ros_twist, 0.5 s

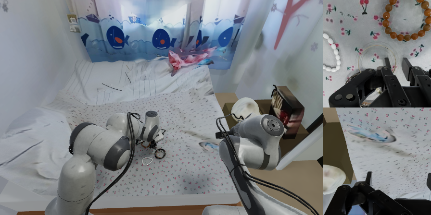R 354 -356 383, 47 1 -88, 1 100 2, 87. L 507 25 36, -3 -3 -100, 96 -26 -2, 25. Camera -115 -17 1072, 70 -1 -71, 0 -100 1

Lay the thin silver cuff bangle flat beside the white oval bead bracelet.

right_twist: {linear: {x: 0.000, y: 0.000, z: 0.000}, angular: {x: 0.00, y: 0.00, z: 0.00}}
right_gripper: {position: 0.087}
left_twist: {linear: {x: 0.001, y: -0.001, z: -0.001}, angular: {x: 0.00, y: 0.00, z: 0.00}}
left_gripper: {position: 0.000}
